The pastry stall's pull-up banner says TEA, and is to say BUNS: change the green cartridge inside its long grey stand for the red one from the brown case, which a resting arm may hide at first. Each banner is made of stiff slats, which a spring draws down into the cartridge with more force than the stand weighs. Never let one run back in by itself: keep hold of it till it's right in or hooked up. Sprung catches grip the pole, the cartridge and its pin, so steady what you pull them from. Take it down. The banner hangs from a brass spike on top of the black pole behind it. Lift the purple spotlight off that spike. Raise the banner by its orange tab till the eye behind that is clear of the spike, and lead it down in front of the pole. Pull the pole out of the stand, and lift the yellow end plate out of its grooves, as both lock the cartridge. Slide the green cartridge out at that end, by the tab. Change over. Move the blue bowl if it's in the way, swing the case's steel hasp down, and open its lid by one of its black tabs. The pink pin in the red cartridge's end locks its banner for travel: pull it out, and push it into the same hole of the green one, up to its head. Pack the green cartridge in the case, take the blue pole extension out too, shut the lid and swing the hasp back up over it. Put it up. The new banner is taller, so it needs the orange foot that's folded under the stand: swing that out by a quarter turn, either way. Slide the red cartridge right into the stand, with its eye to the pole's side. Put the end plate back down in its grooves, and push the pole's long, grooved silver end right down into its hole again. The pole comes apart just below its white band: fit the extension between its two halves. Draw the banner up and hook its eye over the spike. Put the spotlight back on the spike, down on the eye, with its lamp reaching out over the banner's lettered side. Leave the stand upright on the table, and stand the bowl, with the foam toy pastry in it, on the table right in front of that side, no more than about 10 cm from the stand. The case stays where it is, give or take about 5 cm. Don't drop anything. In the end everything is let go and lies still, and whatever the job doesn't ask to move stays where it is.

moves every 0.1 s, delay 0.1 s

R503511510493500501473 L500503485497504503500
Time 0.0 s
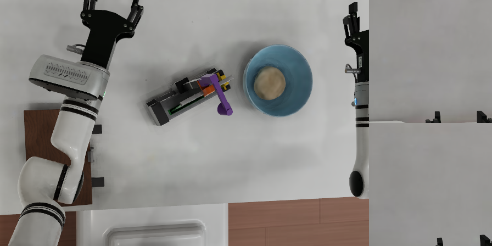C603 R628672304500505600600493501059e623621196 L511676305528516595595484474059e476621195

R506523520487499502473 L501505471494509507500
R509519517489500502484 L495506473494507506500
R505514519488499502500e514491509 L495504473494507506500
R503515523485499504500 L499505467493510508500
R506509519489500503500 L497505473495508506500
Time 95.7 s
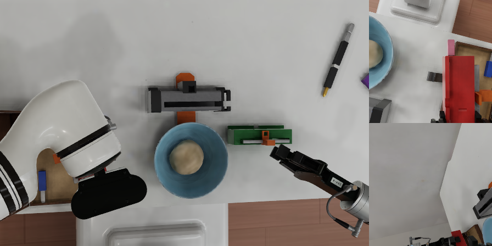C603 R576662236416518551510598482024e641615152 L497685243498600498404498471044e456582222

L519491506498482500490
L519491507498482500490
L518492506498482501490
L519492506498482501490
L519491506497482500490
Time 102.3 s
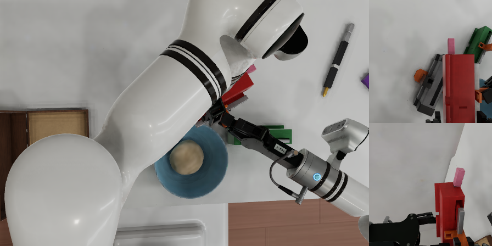C603 R553667250416518551510598482011e633622164 L543665257510598482546480413059e497576235

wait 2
L499485503
L497470505
L499477504
R507501495492502498490 L502489495502502498500
R514503490485505496490 L504492486503503495500
R520505486483505493490 L504496484503504494468
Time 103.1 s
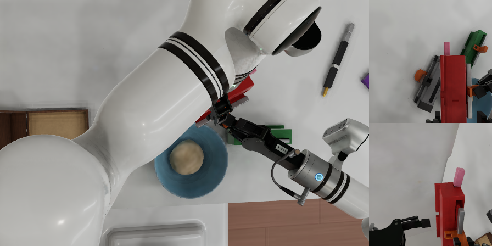C603 R554666250417522552509596474011e636620164 L543656257511598484545480413059e493573236

R521506486483505493490e544471502 L503501483504505494468
R520505487484505492490 L505503482504505493479
R520505488483504493490 L505503482504505493495
R520503489485503492490 L507505483504504494500
R521504489484504492490 L509506483504505494500
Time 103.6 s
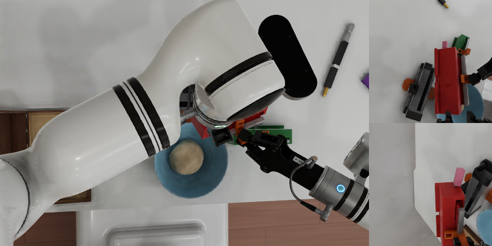C603 R563668242425546548512580441011e657604169 L546657248522597489536481408027e480577234

R521503490485504492490 L509507484504505493500
R522503492485504492490 L510507485504504493500
R521502492484504493490 L511509486504504494500
R521502492484505493490 L513509487504505494500
R520502491484505493490 L514509487504505493500
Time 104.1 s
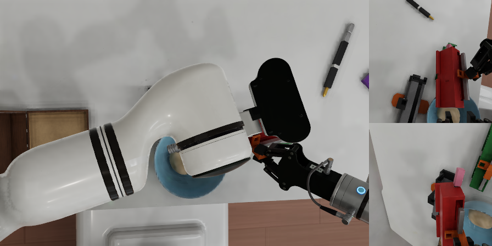C603 R571670235434567535512556418011e665580196 L551660241533594494526485405027e473583230

R520501491483505494490 L514510487504505493500
R520501492483505494490 L513510487503505494500
R519501491483505494490 L514509487503504494500
R518501491484505494490 L515509487504504493500
R519501492484505494490 L515510486504505493500
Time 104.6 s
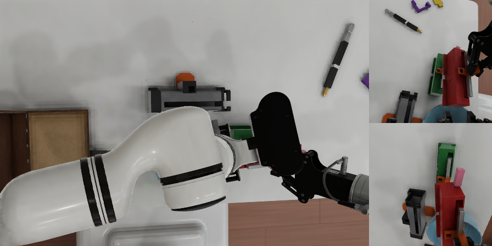C603 R580671228444581516507524403011e660562210 L558665236543590498517489402027e470590226

R518507493484505494490 L514510486503505494500
R517512493485504495490 L514509487503504494500
R510522495491502497490 L515508487504504493500
R504530498496501499490 L515509486504504493500
R501532498 L514508487503504494500
